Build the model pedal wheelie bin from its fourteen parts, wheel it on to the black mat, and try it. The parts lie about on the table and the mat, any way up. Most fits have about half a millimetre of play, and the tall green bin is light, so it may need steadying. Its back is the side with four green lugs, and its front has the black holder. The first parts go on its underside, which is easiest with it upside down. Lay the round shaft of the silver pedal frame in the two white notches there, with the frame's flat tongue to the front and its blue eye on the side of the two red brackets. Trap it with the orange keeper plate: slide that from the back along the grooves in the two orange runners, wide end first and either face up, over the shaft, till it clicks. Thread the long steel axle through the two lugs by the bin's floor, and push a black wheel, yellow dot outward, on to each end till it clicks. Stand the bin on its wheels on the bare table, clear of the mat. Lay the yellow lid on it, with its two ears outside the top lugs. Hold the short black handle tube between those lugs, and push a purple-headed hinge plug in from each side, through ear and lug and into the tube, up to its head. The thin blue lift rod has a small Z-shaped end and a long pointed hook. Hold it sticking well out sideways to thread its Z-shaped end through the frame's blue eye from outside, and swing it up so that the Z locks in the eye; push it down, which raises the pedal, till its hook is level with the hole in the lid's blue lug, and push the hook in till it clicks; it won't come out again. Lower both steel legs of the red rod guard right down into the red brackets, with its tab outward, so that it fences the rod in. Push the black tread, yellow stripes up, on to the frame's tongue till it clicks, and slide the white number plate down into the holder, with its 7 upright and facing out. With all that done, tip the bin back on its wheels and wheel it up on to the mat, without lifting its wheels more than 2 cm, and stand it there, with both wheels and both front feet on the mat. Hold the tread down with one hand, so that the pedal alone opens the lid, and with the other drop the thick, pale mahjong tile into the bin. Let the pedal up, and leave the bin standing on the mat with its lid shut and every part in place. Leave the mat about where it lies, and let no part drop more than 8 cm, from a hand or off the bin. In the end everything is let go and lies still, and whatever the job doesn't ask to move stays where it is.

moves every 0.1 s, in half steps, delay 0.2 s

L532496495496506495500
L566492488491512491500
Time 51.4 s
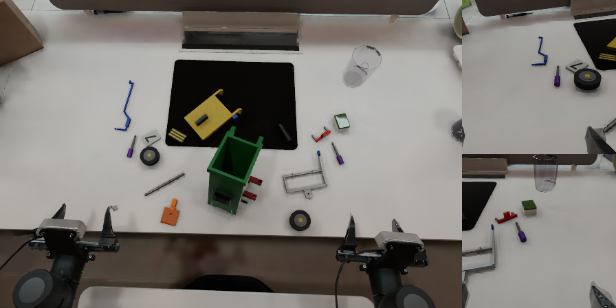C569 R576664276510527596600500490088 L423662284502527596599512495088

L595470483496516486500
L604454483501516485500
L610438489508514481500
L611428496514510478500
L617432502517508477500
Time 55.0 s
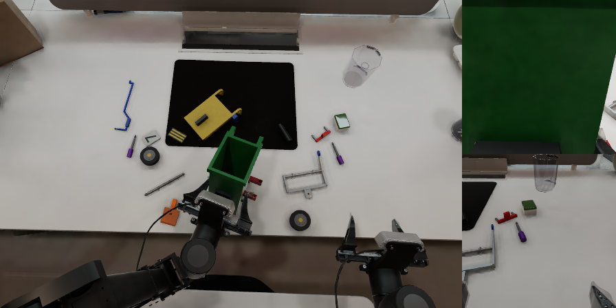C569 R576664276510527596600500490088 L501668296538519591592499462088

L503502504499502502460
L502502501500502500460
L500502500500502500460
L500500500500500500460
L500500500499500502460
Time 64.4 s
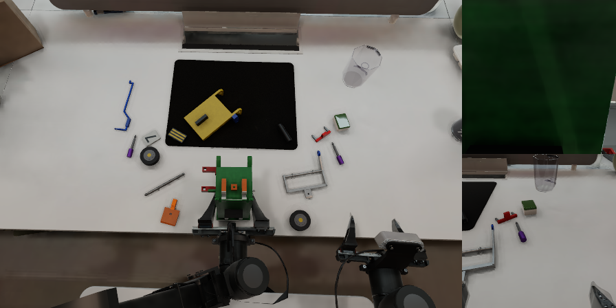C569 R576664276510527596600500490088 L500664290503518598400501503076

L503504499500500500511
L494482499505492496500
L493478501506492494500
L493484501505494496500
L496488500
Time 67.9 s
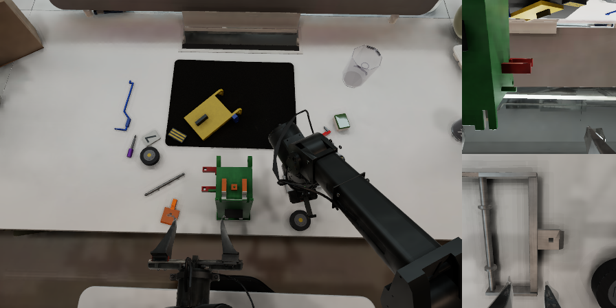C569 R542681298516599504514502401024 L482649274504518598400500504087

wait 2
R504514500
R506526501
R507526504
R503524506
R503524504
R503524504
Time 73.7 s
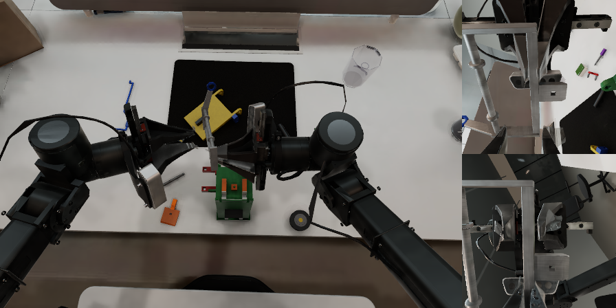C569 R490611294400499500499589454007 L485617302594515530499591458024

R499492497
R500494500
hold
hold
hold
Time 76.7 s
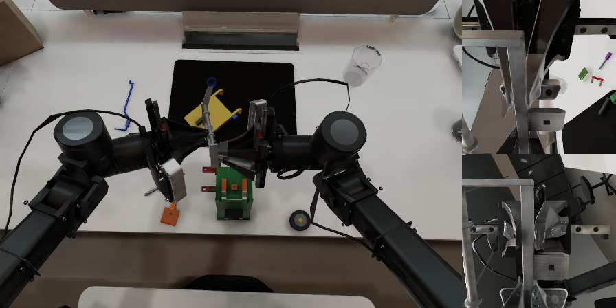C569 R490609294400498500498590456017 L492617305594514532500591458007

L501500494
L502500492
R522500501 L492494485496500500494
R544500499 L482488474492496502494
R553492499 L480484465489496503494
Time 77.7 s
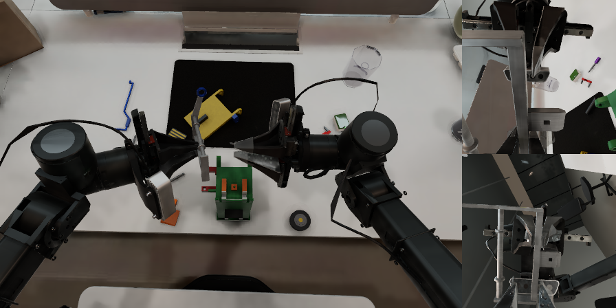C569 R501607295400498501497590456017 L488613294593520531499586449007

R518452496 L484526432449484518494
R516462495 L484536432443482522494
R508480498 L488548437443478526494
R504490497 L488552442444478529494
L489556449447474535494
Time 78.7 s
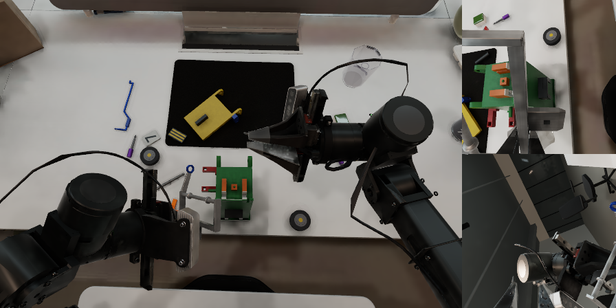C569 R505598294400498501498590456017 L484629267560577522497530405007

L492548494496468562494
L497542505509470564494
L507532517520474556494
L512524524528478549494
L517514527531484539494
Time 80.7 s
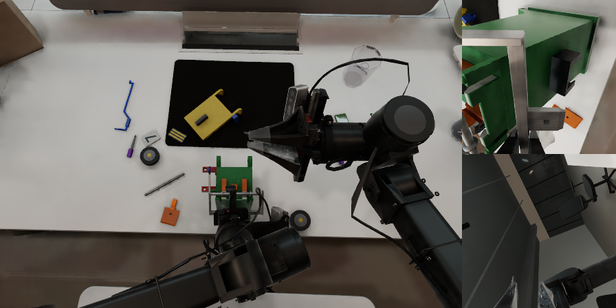C569 R505597294400498501498590456017 L497650276485580558500559419007

L496496503
L497496501
hold
hold
hold
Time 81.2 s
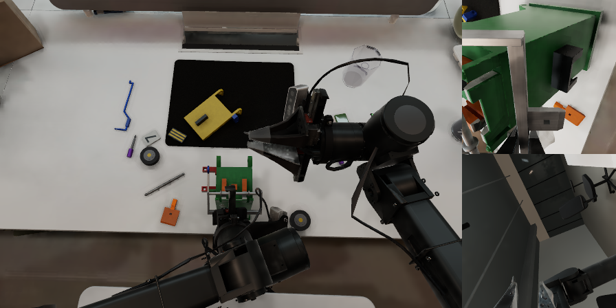C569 R505597294400498501498590456017 L497649276484580558498559419007

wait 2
L497502501
L495506502498500504494
L497506501
L500506500
L502508501
L502510501
L502512501
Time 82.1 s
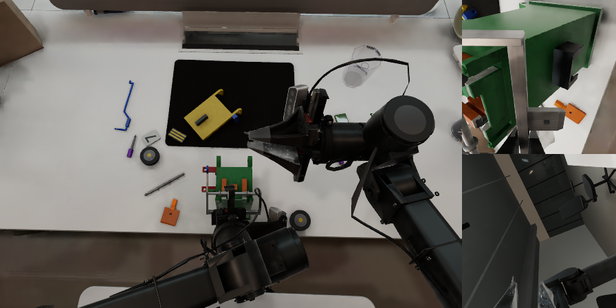C569 R505597294400498501498590456017 L496649276484580558498559419007

L502514501
L502514501
L502514501
L502518501
L502520501
L502516501
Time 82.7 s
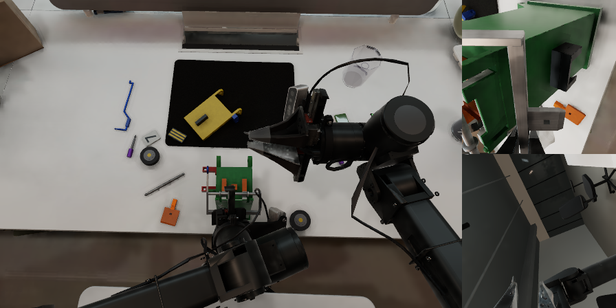C569 R505597294400498501498590456017 L496651276484580558497559419007

L502510501
L500508500
L500508500
L500508500
L500508500
L500508500
L500506500
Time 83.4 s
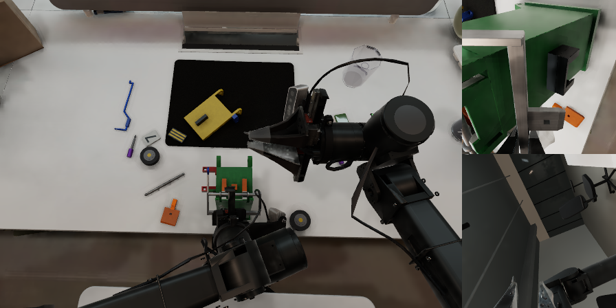C569 R505597294400498501498590456017 L496652276484580558498559419007

L500504500
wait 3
L502506501501498498494
L502510501
L501512503
L502512501
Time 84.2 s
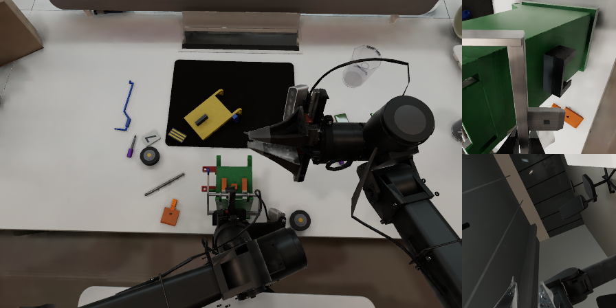C569 R505597294400498501498590456017 L496654276483580558498559419007

L502510501
L502506501
L502506501
L500506500
L500504500
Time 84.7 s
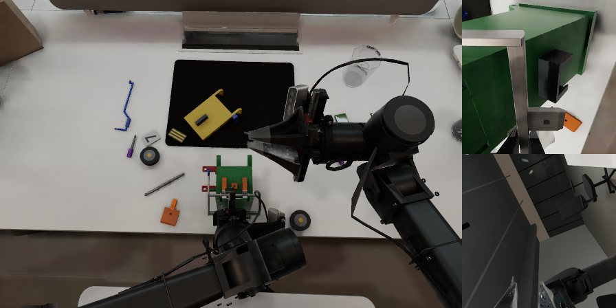C569 R505597294400498501498590456017 L497655277483579559498559419007

L499504497
L499502497
L499500497
hold
L499498497
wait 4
L499500497499500502514
L498500499502500501512
L500500500502500501509
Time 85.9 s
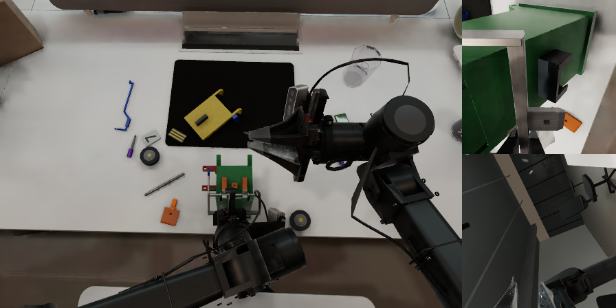C569 R505597294400498501498590456017 L496655277483579558498559419008

hold
hold
hold
L507480488
L511464472
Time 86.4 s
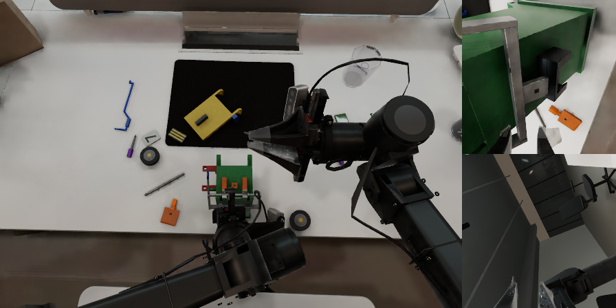C569 R505597294400498501498590456017 L496655277482579558498559419018

L507452461498502499500
L503450461496502498500
L486430463494514494500
L472408460492528489500
L449416477490546497509
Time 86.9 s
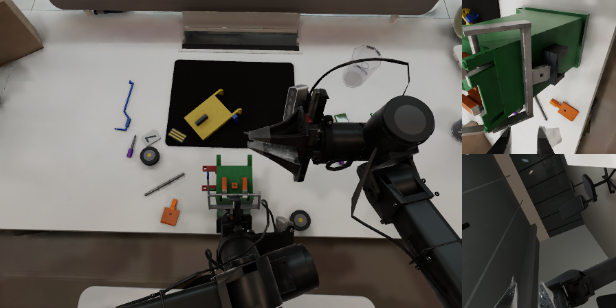C569 R505597294400498501498590456017 L498644270486580559498559420018

L436442493489556508509
L436486509490562519506
L446508516489564524500
L455526521493566526500
L459536521497566528500
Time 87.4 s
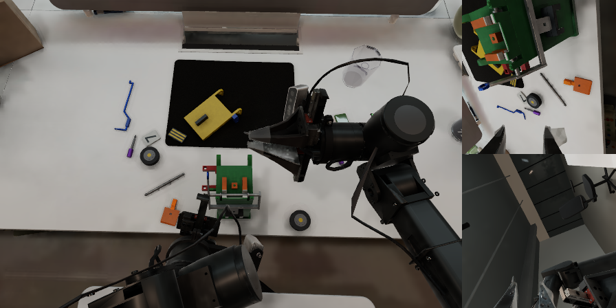C569 R505597294400498501498590456017 L483632269504584554465552422026

L463544523498566529500
L466550525501566528500
L468556526501566528500
L470560527502566526500
L472566526504566527500
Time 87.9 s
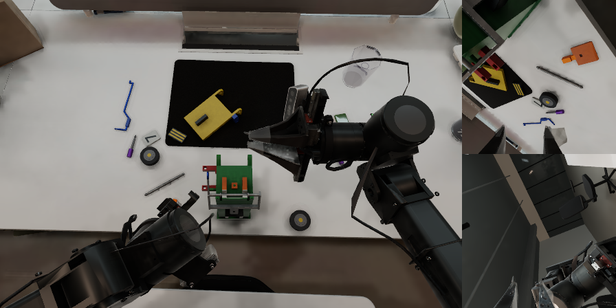C569 R505597294400498501498590456017 L470643275508586550424537447026

L472568526504566527500
L475574525505566528500
L475578525506566526500
L482582525506566526500
L488584523507564524500
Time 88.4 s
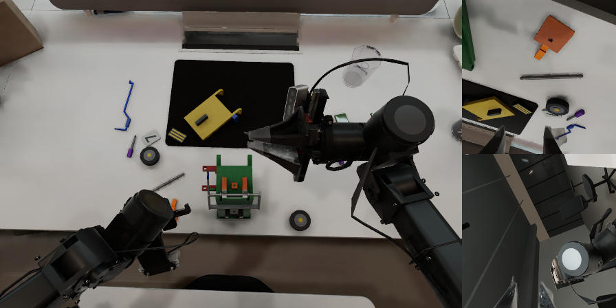C569 R505597294400498501498590456017 L459660282509588546402517488026

L507580522507556520500
L521574520506546514500
L536550517505530507500
L539532512504516502500
L528514506504508497500
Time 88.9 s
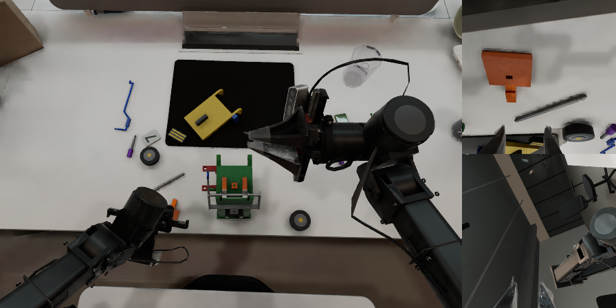C569 R505597294400498501498590456017 L458678287511589545403500523026

L514504503
L506500501
L504502497
L504502497
L504502497
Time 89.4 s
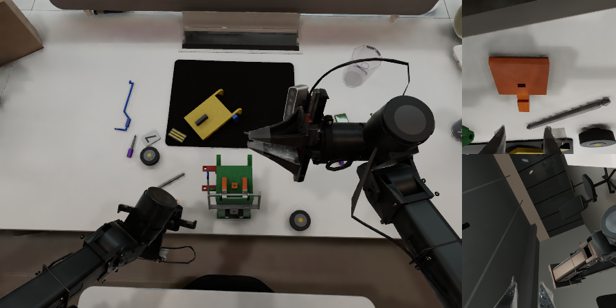C569 R505597294400498501498590456017 L461680288512588546403500526026

L503500499
hold
L504500497
hold
hold
L502514508
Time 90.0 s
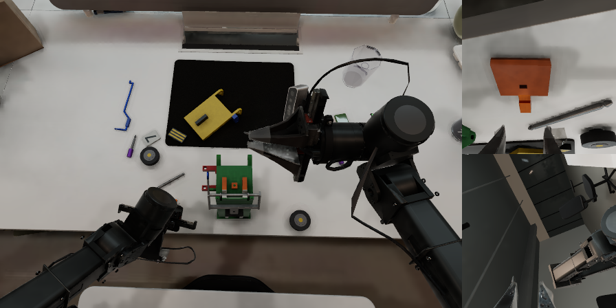C569 R505597294400498501498590456017 L461680288513588546404501526026

L506526514498502499500
L507528513
L505522512
L505518512
L503516511
L502514510
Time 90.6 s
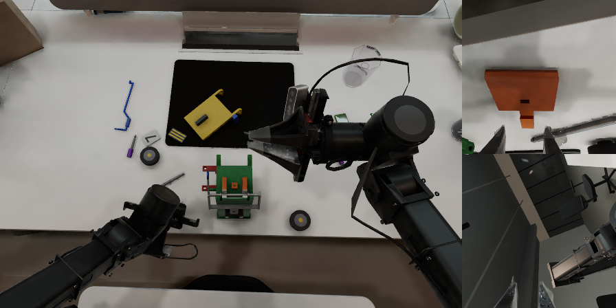C569 R505597294400498501498590456017 L463685290514588545404501528026

L501510507
L502512505
L502514505
L501514507
L498510504497500501473
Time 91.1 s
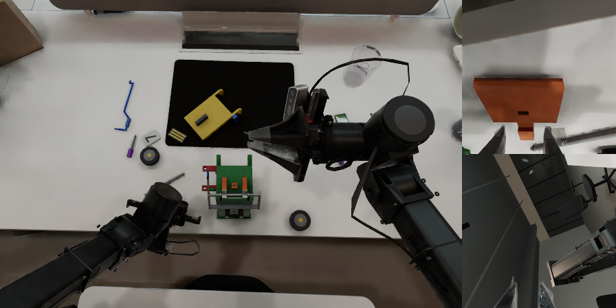C569 R505597294400498501498590456017 L463688292515588545404502528026

L497506501497498501474
L499506497497500501486
L500506496497500501491
L500506496497500501491
L498506495497500501491
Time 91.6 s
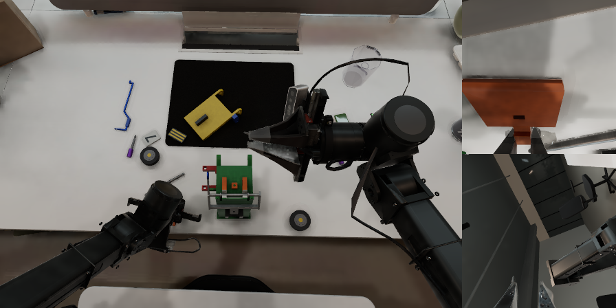C569 R505597294400498501498590456017 L463688293514587546404501527010

L498506495
L498506495
L498506495
L497504496
L497504496
L499504497
L500504496
L498504495
L497504496
L497504496
L498504495
L498504495
L497504496
R502480476503504499540 L496478498
R501458451505510498540 L495450497
R484474416513524493540 L483424511503498499491
R467510401517538489538 L472408531511494497491
R465572418519546476526 L468396542514490499491
R473610449525550466512 L474384549516488500491
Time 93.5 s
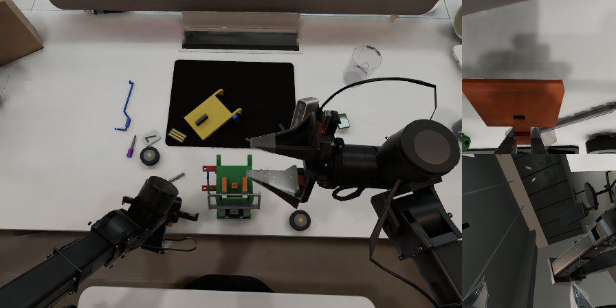C569 R502592278401500511496593463075 L460679293514588545403502526010

R485638478528546456500 L490370553513484500491
R495640488531542451500 L498362554512482502491
R505630498533536447500 L515368549509480500491
R511622501534530445500 L523376542509478500491
R516612504536526445500 L545380535506478501491
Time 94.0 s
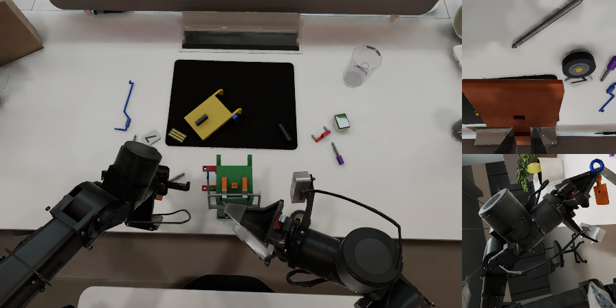C569 R498620268413524544518597483086 L460651305510585552401501516010

R518604505536524445500 L557382533506476501491
R520590509536522445500 L582408526503476499491
R521580511536520445500 L596432520503476499491
R523572512536518445500 L598478512498482499491
R522566514537518443500 L588510509496486500491
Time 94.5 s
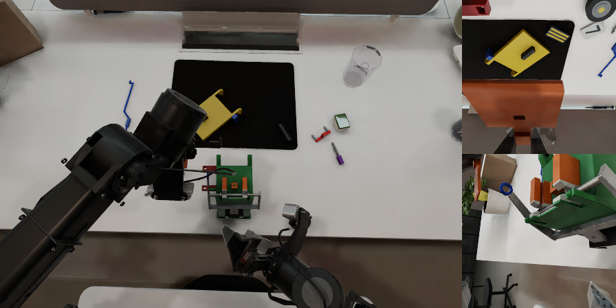C569 R501644267436542564557582502086 L480629312502584554400501503010

R518556517538518446500 L569534507493492501491
R517550518538518446500 L554542509494496499491
R512544520535518448500 L537538511495500497491
R509540521534518450500 L531532514496502495491
R505534521527516458500 L524524515496502495491
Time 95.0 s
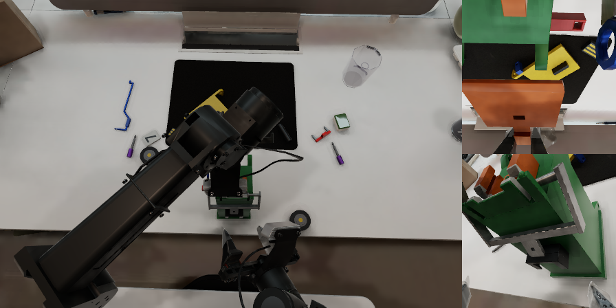C569 R504659270463544582587548513086 L496641313498589545400499499010

R500526521525516466500 L519520510498504495491
R497522519519514474500 L513508493500502496491
R496522516517512477500 L510496481503502495491
R496524516515512481500 L507480488506500494491
R495530518513512480500 L507476495506500494491
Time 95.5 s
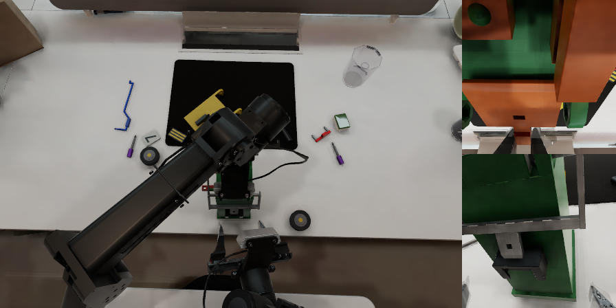C569 R503667275482537591597522511086 L500650312499592539400498501010

R497532519512514482500 L502478505507498495491
R499534520511514483500 L501476507507498495491
R500534521510514485500 L501476507507498495491
R500534521509512487500 L501476507507498495491
R502530517508510489500 L501480507507498495491
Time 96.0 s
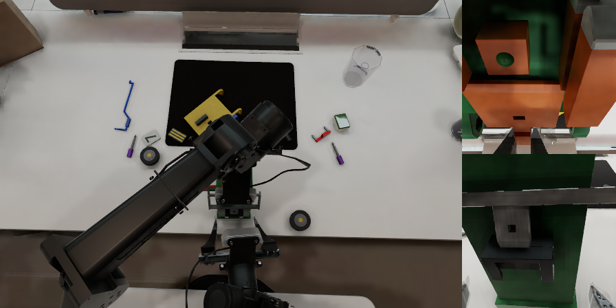C569 R500675279494531595600508504086 L501649310500592539400499502010

R504528514507510490500 L499486506505498498491
R505514507506508494500 L498494504
R509506505502506496500
R508500502 L498504499
R509502500
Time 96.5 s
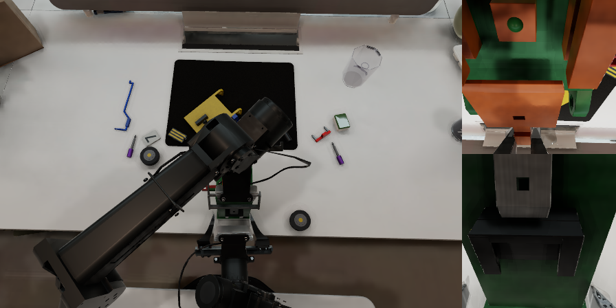C569 R499680282499528596600503500086 L501646311502591542400502501010

R510502498
R510502498
R507502499
R504502500
hold
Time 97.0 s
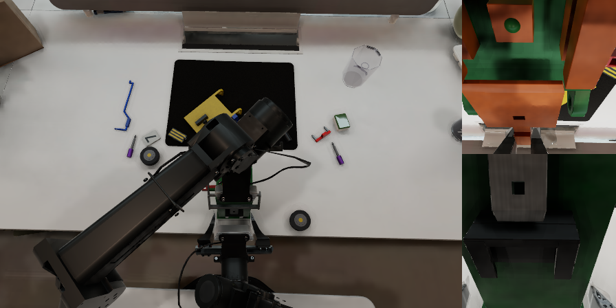C569 R500680282500528596600502499086 L501646311502591542400501501010

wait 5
R501502512
R501504519
R499504522
R494504520
R491504516
